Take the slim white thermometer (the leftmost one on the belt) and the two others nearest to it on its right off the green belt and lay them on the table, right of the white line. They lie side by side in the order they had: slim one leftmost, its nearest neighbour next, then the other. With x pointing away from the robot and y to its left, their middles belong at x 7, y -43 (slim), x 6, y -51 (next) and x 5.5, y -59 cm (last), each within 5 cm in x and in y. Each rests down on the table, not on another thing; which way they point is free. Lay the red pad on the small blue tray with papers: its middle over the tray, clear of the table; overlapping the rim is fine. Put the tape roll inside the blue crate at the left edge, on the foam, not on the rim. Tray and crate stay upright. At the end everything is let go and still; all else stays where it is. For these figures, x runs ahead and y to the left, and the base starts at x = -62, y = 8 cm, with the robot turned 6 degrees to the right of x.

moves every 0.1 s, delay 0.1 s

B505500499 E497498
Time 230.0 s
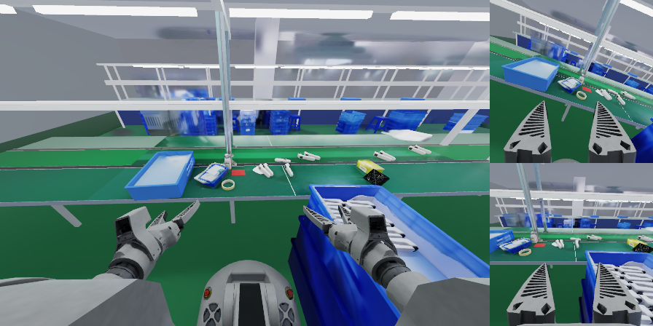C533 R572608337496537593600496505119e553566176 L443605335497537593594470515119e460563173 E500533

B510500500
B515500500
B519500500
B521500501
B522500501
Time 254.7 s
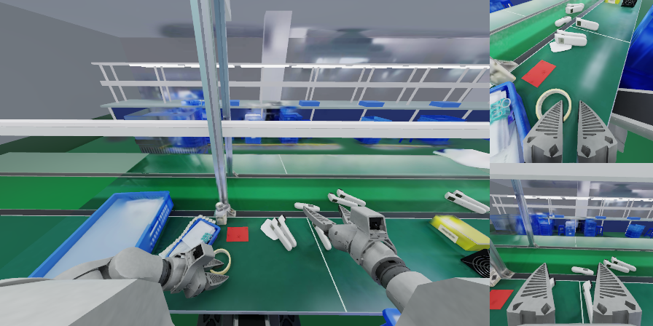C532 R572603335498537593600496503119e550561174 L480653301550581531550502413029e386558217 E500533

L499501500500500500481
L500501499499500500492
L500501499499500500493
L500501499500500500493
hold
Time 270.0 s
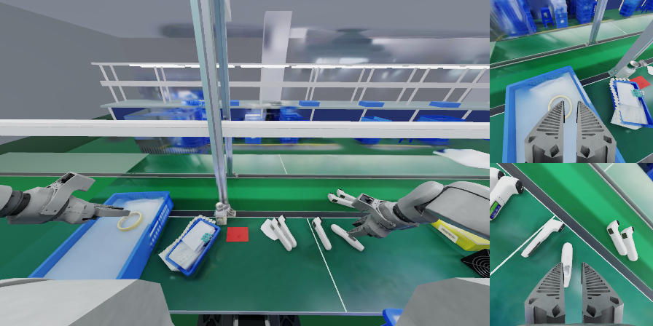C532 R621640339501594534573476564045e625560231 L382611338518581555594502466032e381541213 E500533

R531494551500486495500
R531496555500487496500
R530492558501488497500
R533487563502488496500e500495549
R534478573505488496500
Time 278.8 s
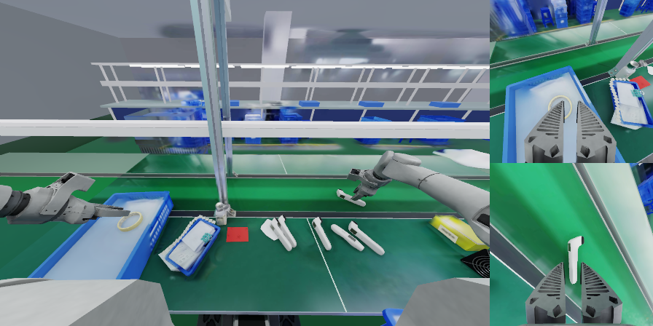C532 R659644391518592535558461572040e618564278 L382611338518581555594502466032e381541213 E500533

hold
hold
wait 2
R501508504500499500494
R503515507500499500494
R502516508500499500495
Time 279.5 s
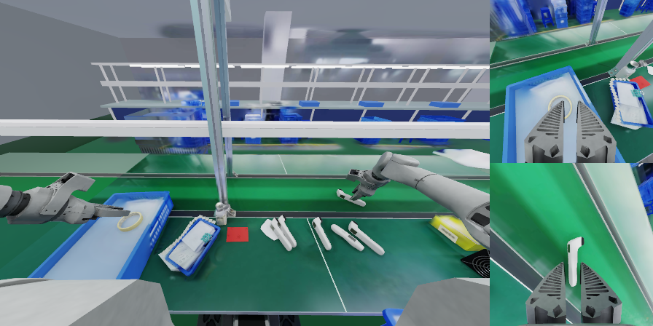C532 R659646392518592536557461572036e616565280 L382611338518581555594502466032e381541213 E500533

R501512507
R500509506
R500508505
R500506504
R500505504
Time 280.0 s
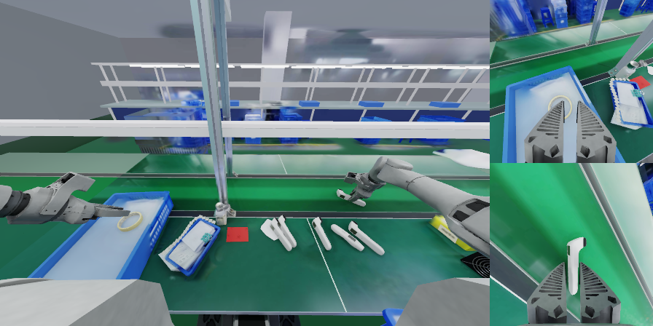C532 R660652394518592536557461572033e613566284 L382611338518581555594502466032e381541213 E500533

R500505503
R500505503
R500505503
R500503503
R499501502500500500494
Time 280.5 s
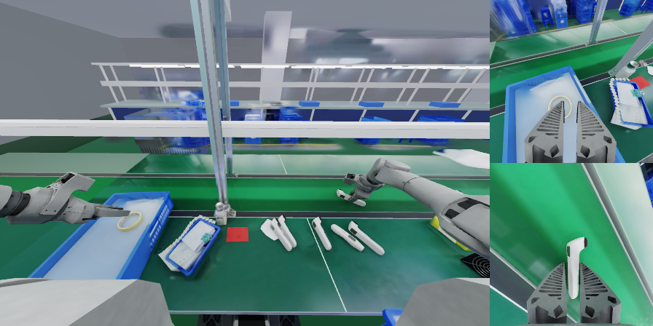C532 R661655396518592536557461572033e611567286 L382611338518581555594502466032e381541213 E500533

R499500501500500500494
R499500500500500500488
R499501500499500500488
R499501499499500500488
R500500499500500500494
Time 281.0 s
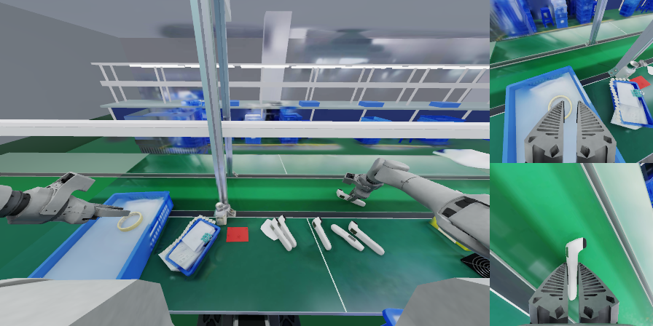C532 R661654396518592536557461572024e610567286 L382611338518581555594502466032e381541213 E500533

R500501499500500500494
R500501499500500500494
R500501499500500500504
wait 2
R500482494
R500463490500501501500
R501460472500506501500
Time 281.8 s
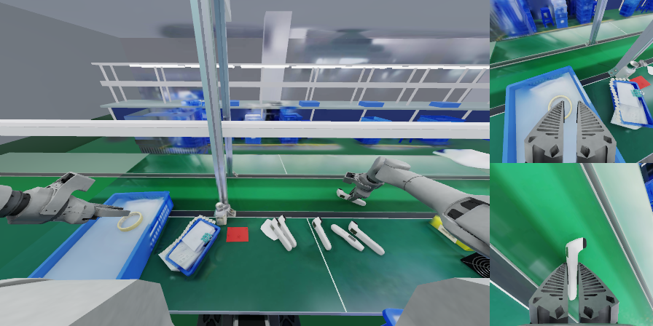C532 R660650395517592535557461573024e613566283 L382611338518581555594502466032e381541213 E500533

R500468455499509501500
R499486439497511501500
R499497434496512501500
R499504430496513501500
R499505430496513501500e509497456
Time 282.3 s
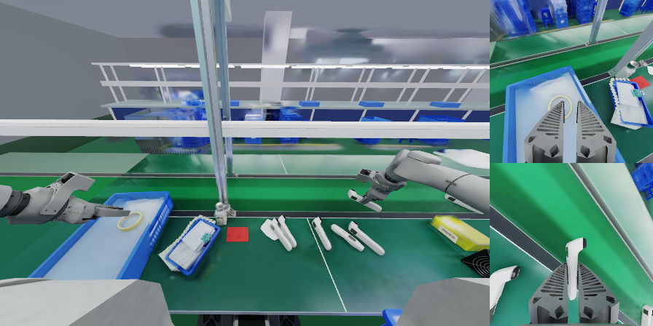C532 R658637373520592533570464561024e625559264 L382611338518581555594502466032e381541213 E500533

R498511426494512501500e503506457
R493519422493512502500
R493526432494510502500
R494533443495508502500
R496533464497505501500
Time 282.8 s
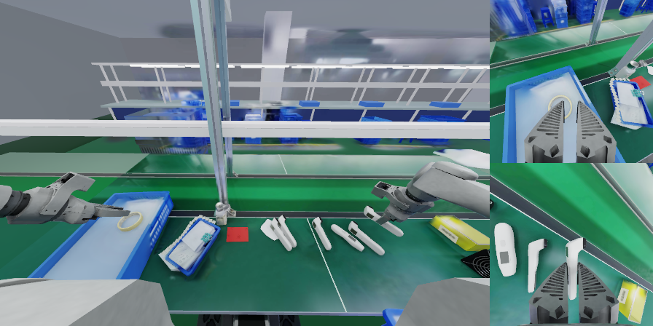C532 R657639343523594524582468547024e627560246 L382611338518581555594502466032e381541213 E500533

R498531479
R499524491
R499518496
R501508500
R501501502
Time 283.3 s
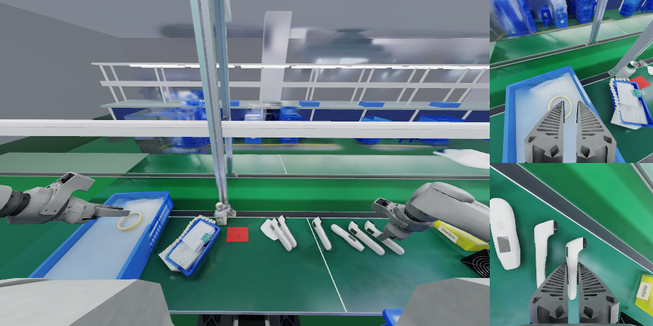C532 R656652334523595521584470545024e623566239 L382611338518581555594502466032e381541213 E500533

R501499502
R501499502
R501498502
R501498502
R500499502
R500499502
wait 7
R500500499500500500514
R500500499500500500514
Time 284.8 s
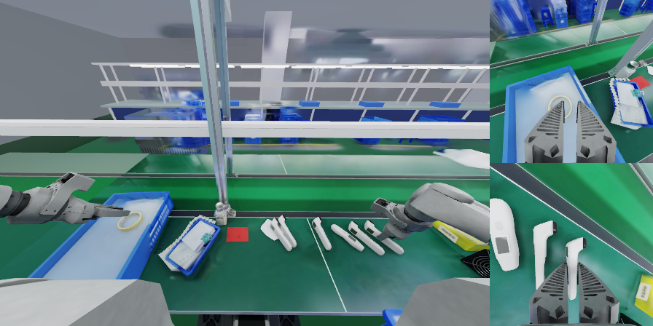C532 R656652335523595521584469545025e623567239 L382611338518581555594502466032e381541213 E500533

R500500499500500500510
hold
hold
hold
R493481496500496501500
R484463492499492502500
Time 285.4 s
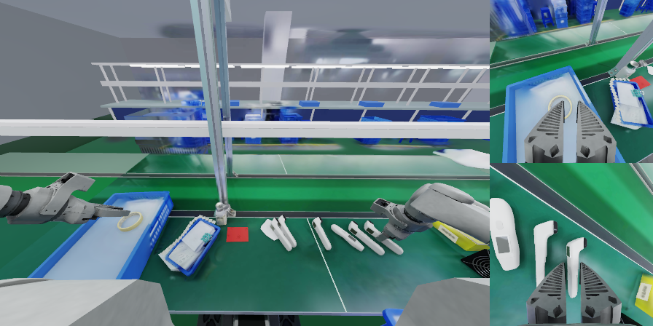C532 R656650335523595522584469545036e624566239 L382611338518581555594502466032e381541213 E500533

R464467488497488504505
R449476488496487505505
R440486494498487505507
R437493498499488505505
R434495501500488506506
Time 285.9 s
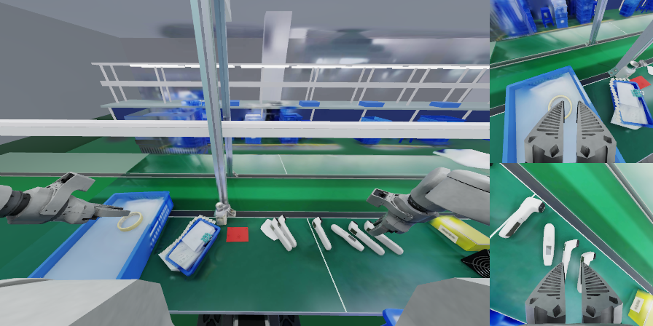C532 R635635334512596525575475561042e627558235 L382611338518581555594502466032e381541213 E500533

R433495502500488507505
R433494503500488506507
R433494503500489506505
R435493506500489505506
R436492508500489505505
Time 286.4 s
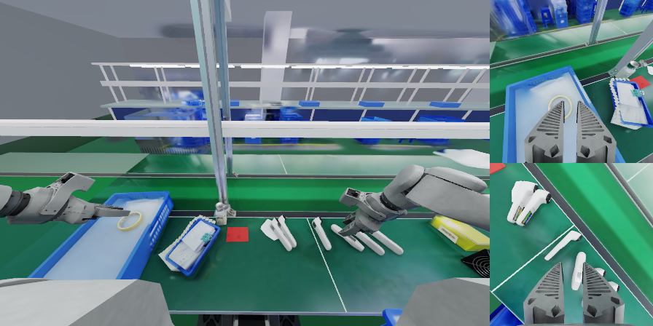C532 R602634334496597525563483576050e627559240 L382611338518581555594502466032e381541213 E500533

R437491511501488504507
R439493510500488502505
R442492513501489501507e504473557
R442487520502489501505e498479562
R433486522502487501507e491480572
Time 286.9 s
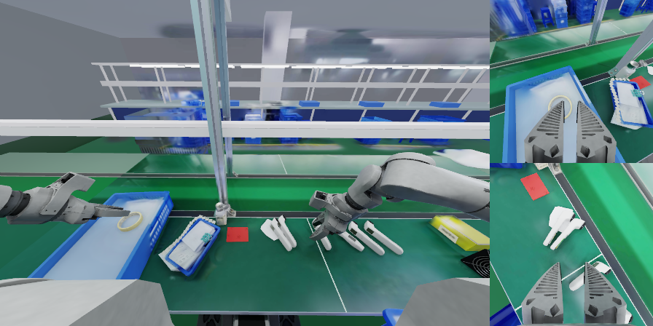C532 R571637333485597518548491587059e628554259 L382611338518581555594502466032e381541213 E500533

R423487522502485501505e482480582
R412489522501482501506e471480592
R406490522500480500505e460481599
R403492523500479499507e448481601
R405494523500478497505e438483596
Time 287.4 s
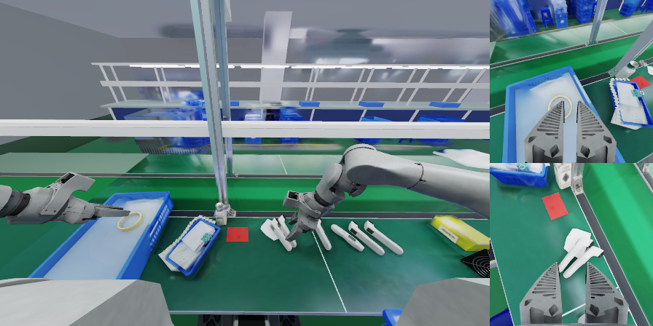C532 R544640335478597511534497594068e620553282 L382611338518581555594502466032e381541213 E500533

R413495524501480497506e434485580
R423497518500484499505
R434505508498487500506
R439510503497488500505
R451513502498491500505
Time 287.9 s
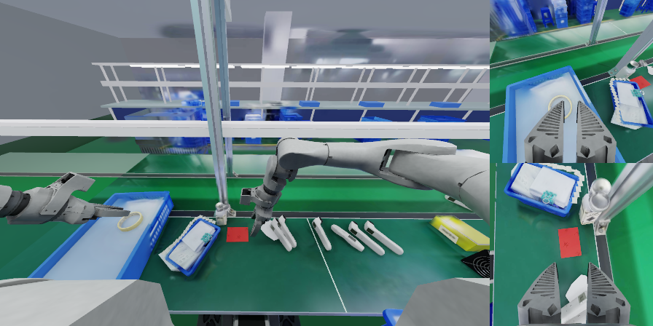C532 R506642342479598502507499600076e593549312 L382611338518581555594502466032e381541213 E500533

R460515502498493500500e464488517
R474516500498495500500e475488512
R481511503
R491511500
R497512498
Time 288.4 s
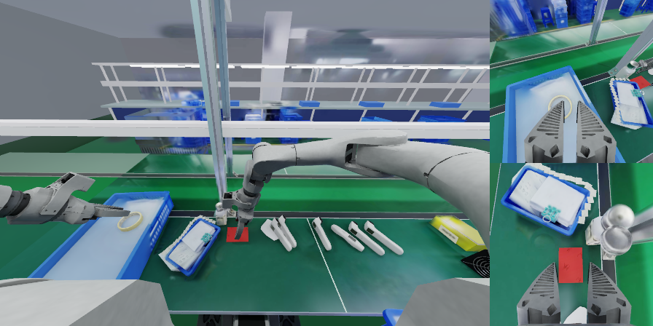C532 R491649344478598498498501600079e579546319 L382611338518581555594502466032e381541213 E500533

R500510498e497494503
R501507498e497490504
hold
hold
R502501498
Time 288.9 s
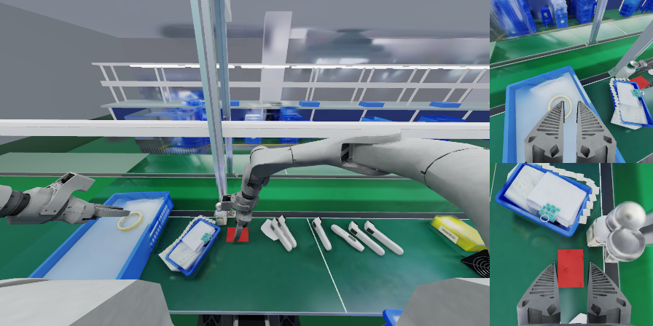C532 R490652344478598499497501600079e577545320 L382611338518581555594502466032e381541213 E500533

R502501498
R502501499
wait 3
R500503499
R499505498
R499507497
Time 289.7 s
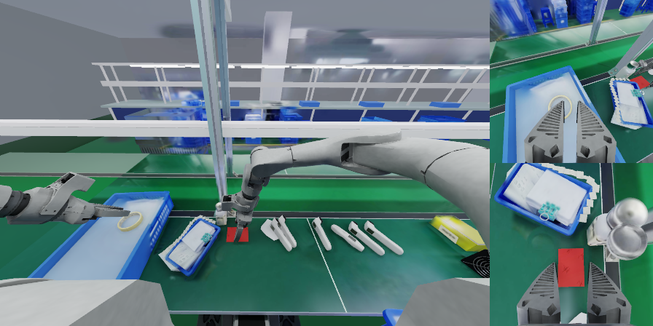C532 R490653343479598498498501600079e577545320 L382611338518581555594502466032e381541213 E500533

R499507497
R499507498e497496502
R498507499e496495502
R497501503
R498500501
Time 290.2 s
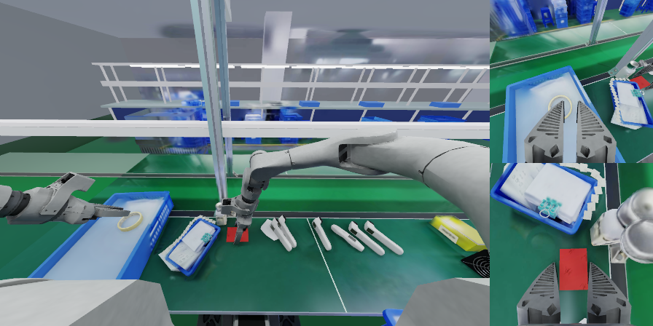C532 R490656342479598498498502600079e576545320 L382611338518581555594502466032e381541213 E500533

hold
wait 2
R500500501500499500495
R500500500500499500495
R500500502501500500491
R500500502501500500491
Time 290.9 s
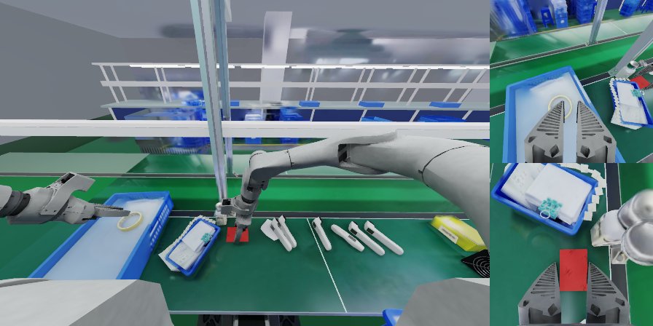C532 R489656342479598498497502600072e576545320 L382611338518581555594502466032e381541213 E500533

R500500500500500500491
R500500501500500500491
R500500501500500500491
R500500501500500500495
R500500501500500500495
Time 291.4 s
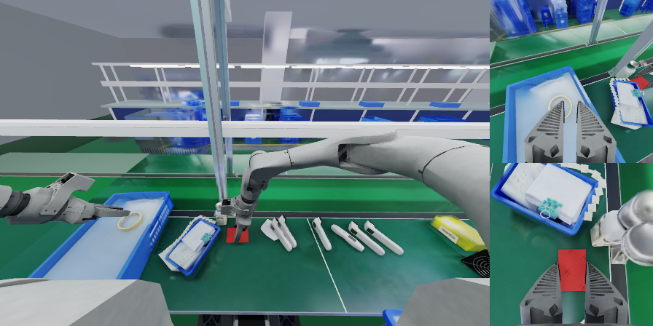C532 R489656342479598497497502600065e576545320 L382611338518581555594502466032e381541213 E500533

R500500501500500500495
R500500501500500500505
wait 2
R500501501501500500516
R500501501501500500516
R500501502501500500512
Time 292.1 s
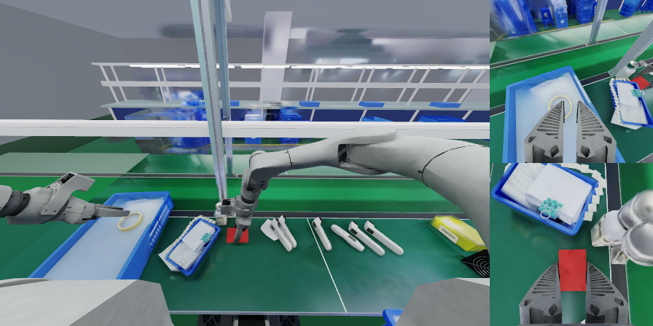C532 R489656342479598497497502600073e576545320 L382611338518581555594502466032e381541213 E500533

R500500500500500500500 B500500500
R500500500
hold
hold
hold
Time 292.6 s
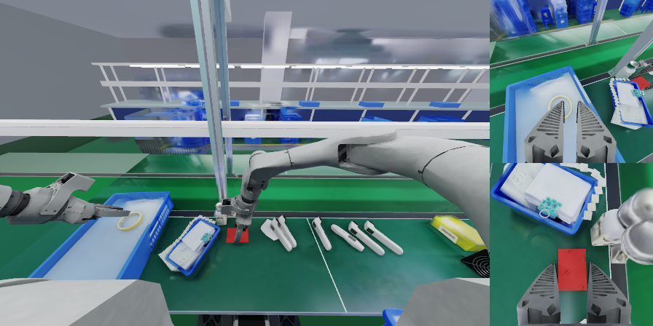C532 R490656342479598497497502600079e576545320 L382611338518581555594502466032e381541213 E500533

hold
R499500501501500500495
R499500501501499500495
R500500499501499500491
R500500500501499500491
R500500501501500500491
